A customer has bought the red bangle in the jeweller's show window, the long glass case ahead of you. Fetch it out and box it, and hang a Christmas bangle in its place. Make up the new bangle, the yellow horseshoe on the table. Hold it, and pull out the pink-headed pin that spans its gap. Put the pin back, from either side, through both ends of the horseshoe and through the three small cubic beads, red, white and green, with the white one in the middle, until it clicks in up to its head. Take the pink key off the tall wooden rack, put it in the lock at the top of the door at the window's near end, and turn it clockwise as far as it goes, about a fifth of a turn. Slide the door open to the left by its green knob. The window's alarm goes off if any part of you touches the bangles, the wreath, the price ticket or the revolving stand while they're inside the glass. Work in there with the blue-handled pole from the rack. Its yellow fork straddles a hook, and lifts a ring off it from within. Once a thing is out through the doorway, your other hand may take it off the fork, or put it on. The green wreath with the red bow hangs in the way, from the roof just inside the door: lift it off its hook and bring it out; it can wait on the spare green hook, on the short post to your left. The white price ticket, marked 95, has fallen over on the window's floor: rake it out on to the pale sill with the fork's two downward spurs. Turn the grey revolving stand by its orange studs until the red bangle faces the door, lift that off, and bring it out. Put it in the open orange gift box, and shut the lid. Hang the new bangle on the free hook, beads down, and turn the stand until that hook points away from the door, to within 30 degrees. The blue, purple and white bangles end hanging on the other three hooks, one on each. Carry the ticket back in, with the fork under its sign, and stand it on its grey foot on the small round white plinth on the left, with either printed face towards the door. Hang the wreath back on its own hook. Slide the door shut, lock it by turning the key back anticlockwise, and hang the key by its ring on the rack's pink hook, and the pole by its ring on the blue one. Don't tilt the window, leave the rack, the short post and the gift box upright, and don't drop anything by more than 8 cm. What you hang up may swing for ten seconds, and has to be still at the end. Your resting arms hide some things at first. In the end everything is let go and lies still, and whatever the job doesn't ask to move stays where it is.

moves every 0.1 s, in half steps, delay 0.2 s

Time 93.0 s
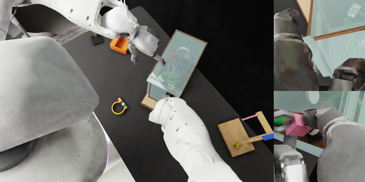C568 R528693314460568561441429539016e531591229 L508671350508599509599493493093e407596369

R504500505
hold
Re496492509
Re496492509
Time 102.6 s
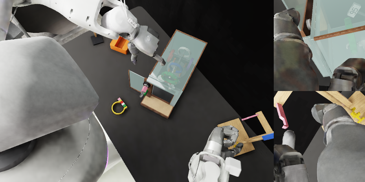C568 R590682274597518518518505402037e519631177 L508671350508599509599493493093e407596369

R525456489496490502500
R511480495
hold
hold
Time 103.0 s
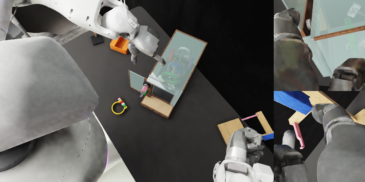C568 R599668270594521527528500404037e517628174 L508671350508599509599493493093e407596369

hold
R517506504
R533510509500496500500
R540508513
R541508515
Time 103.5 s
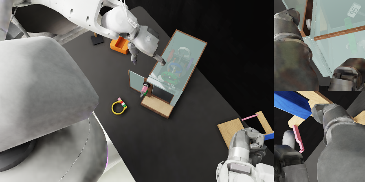C568 R602668270594521528528500404037e517630175 L508671350508599509599493493093e407596369

R531506512e502542531
R521504508e497540525
R509506504500500500462
R500500503500500500462
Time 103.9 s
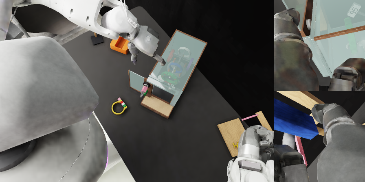C568 R609669272594520529530500404037e519636181 L508671350508599509599493493093e407596369

R500500500500500500490
R500500500500500500490
R500498500500500500490
hold
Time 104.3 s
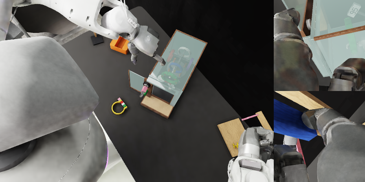C568 R610670273593521529530500404013e519638183 L508671350508599509599493493093e407596369

hold
R500494500
R500486500
R486484495
R473488490e483506478
R461496489e477510474
R450504491497498498490
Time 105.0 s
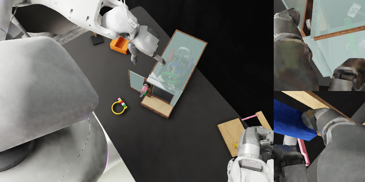C568 R608667272593521529530501404013e518637181 L508671350508599509599493493093e407596369

R431504522486496485490
R411504552476496475490
R405506565473492473490e494526513
R408506567471488472490e498532520
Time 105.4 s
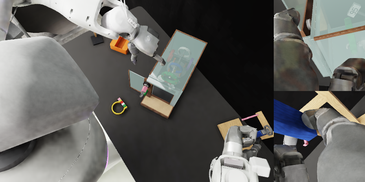C568 R598667274594517529531494405013e514637176 L508671350508599509599493493093e407596369

R406512566471484472490
R408514564470480469490
R413520556472476470490
R415524550474470471490
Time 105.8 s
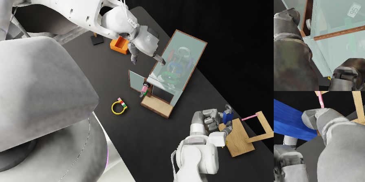C568 R574669290593502537535462414013e514643180 L508671350508599509599493493093e407596369

R424530537476466471490e508494506
R430534526478464472490e507488500
R439534510481462474490
R443538504483460476490
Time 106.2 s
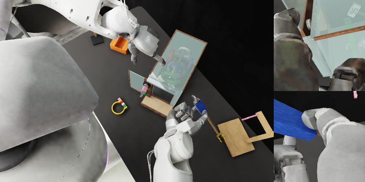C568 R556675299580491559542438434013e515644183 L508671350508599509599493493093e407596369

R448542490485458477490
R450542481488458479490
R453540469491456479490
R452540464492454480490
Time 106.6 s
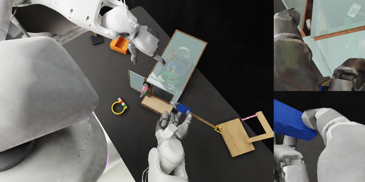C568 R544683299555486582546423456013e515640179 L508671350508599509599493493093e407596369

R455540456494456481490
R457536450496456482490
R457534443497454480490
R455532439498452482490
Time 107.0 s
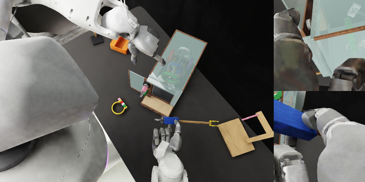C568 R533692291521485597545414476013e514633173 L508671350508599509599493493093e407596369

R455530436500454483490
R456526434502454484490
R454522433502454484490
R453518435503454482490
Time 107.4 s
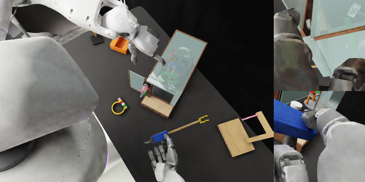C568 R524698279487485598539408490013e514628170 L508671350508599509599493493093e407596369

R455510439504452483490
R456504444504454483490
R459496458505456479490
R461490472503454478490
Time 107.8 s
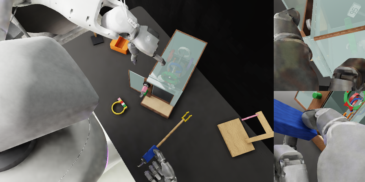C568 R512702264447487584527404502013e513625168 L508671350508599509599493493093e407596369

R466478493503456478490
R469470510503458475490
R479476539502478484490
R492484563500500493490
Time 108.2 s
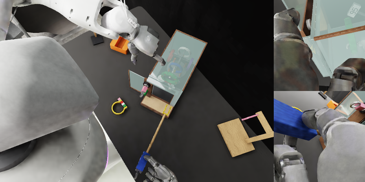C568 R504699259420497560508400505013e514623168 L508671350508599509599493493093e407596369

R494490567501508496490
R498492565501512498490e517514527
R498492565502512501490e521512529
R503490568503512500490
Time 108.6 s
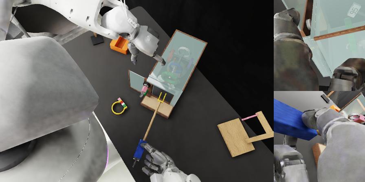C568 R502696271420502559502400506013e516627172 L508671350508599509599493493093e407596369

R498494550500510500490
R498496533500506500490
R500498517
R499498504
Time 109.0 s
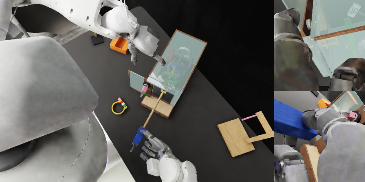C568 R502695283425501566502400505013e518630177 L508671350508599509599493493093e407596369

hold
hold
R506500509500500497490
R510500517497500493490
R513502524499498492490
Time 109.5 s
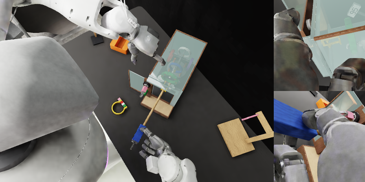C568 R502695285425502566502400505013e519631178 L508671350508599509599493493093e407596369

R516502529500498493490
R515498528503500495490e517496527
R514496525e519490526
R511482515505500496490
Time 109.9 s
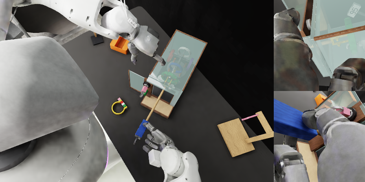C568 R505695290425506566497400505013e520632181 L508671350508599509599493493093e407596369

R501474506508498496490
R500480500505500496490
R500486500504500498490
R497492493
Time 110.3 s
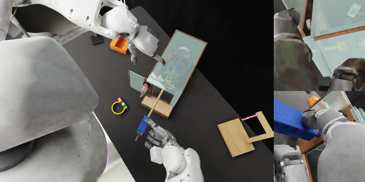C568 R506691293425505566495400502013e522630183 L508671350508599509599493493093e407596369

R493498485e505478493
R489500477e503474490
R487496476
R486502475
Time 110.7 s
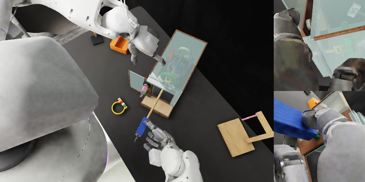C568 R505690290425505566494400500013e522627181 L508671350508599509599493493093e407596369

R487508474497500500490
R486512468493500503490
R487516464489498505490
R490516449491494506490
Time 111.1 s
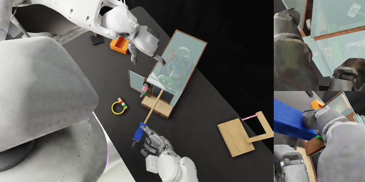C568 R502691286425505566494400501013e521625178 L508671350508599509599493493093e407596369

R493514434495490504490
R498522427497486500490
R501528427501484498490
R509532425501478496490 L487502511492488494494
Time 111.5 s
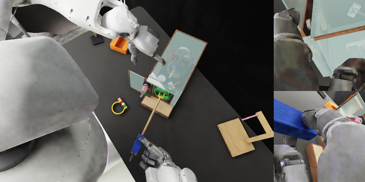C568 R500694273421506560497400507013e518621173 L508671350508599509599493493093e407596370

R514538422500470493490 L475506521481476489494
R506542433502462494490 L461514534473464486487
R497544446502456497490 L454518541468456482490
R476536495507456500490e534528556 L449528544467454481485
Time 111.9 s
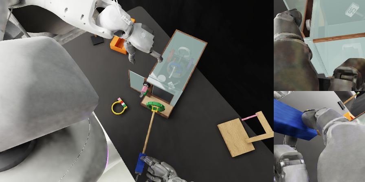C568 R502701258412509547493400505013e517620171 L506671353511599503599489502090e402598371

R458526539511460505490e540536578 L447534543467456481489
R456516569511464508490 L445542539466454483485
R449516579509468509490 L443546538466454483488
R448512583504476508490 L443548535468454482487
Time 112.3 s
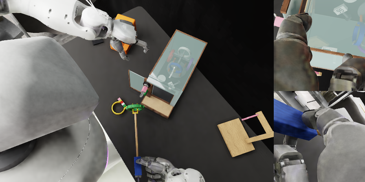C568 R496710257401506514493400497013e523628184 L494678362530594483588480543062e382607371

R451508586501482508490 L445548532470454481491
R455504588497492508490e515514596 L445548525468454480494
R456500589491502506490e514500591 L447548523467454481500
R467492592491516499490 L449548520468458482500
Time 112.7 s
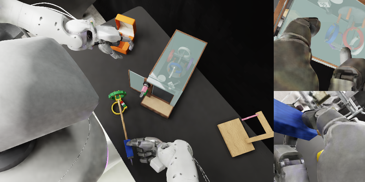C568 R486712275400500498500400494013e527637203 L483687370551582475564483575043e371613368

R468488590491524496490 L453546518470462484500
R469484588495534494490 L464534513476472488500
R468480590500542493490e507482525 L474524509484480491500
R466480579503542495490e507484525 L488512504493490495500
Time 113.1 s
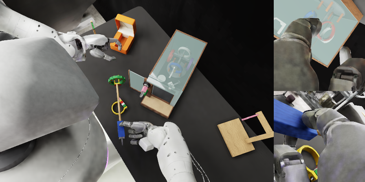C568 R478711295401501513499400501013e529637216 L472697374569568476536496593041e367617366

R462480571505540493490 L498504499
R468486551505530496490
R477492535504520498490
R487496518501510498490
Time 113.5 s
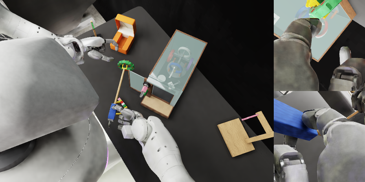C568 R471707312410505543495400500013e529636219 L470699375573565477530500595041e367618366

R495498504
hold
hold
hold
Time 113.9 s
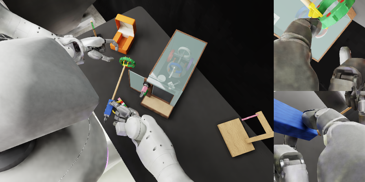C568 R468706315413505549494400499013e528638220 L470699375573565477530500595041e368618366

L512512496
L527524493503498500500
L535530486503498500494
L538532485501500498494
L527524490500500500494
L516514492
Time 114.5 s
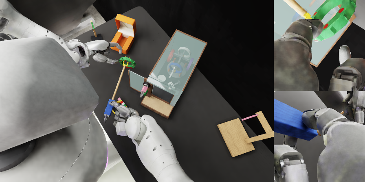C568 R468706315413505549494400499013e528638220 L476704373573565479529498596035e375621368

L507506497500500500470e500512497
L501502498500500500472e492510497
L497504500499500502492
L500502500500500500492
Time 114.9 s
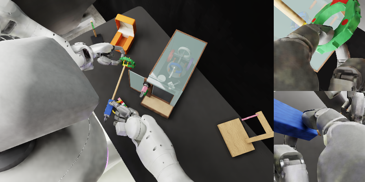C568 R468706316413505549494400499013e528638220 L479706372574565479529498596011e379625368

L498502499500500500492
hold
hold
R502508501
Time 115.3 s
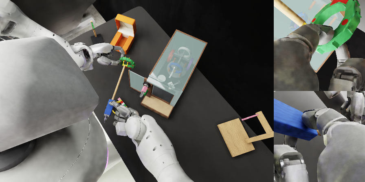C568 R468706316413505549494400499013e528638220 L479706372573565479529498596011e378625368

R503516500
R502520497
R500524493
R493516475
R484504457
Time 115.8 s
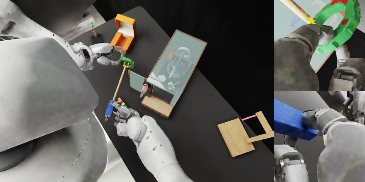C568 R469709315413505549494400499013e528639220 L479707372573565479529498596011e378625368

R486502454 Le487510494
R488504455 Le487512494
R492504467 L474508519499496502492
R495502477 L458506539500492500492
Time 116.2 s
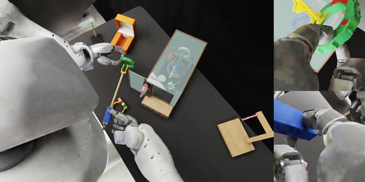C568 R467710308413505549494400499013e528639216 L479706372573564479530497596011e377626368

R496500488 L438508559496486502492
R501502496 L425504574493482503492
L416508573500476497492
L413514563504472491492
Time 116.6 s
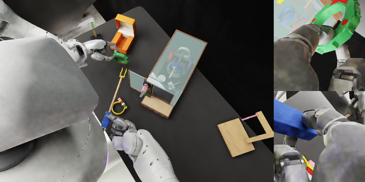C568 R465711303413505549494400499013e528638212 L468708381574565483522501598011e371624366

L413506563503472495492
L414492569503474500492
L425480571500478503492
L431476569498480506492
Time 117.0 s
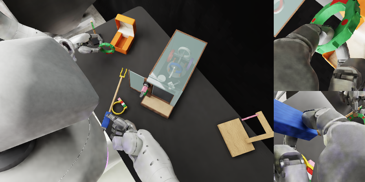C568 R465711303413505549494400499013e528638212 L450710396578562500501499600011e363622363

L452476554499486504492
L468482538499492504492
L485490521
L497494508
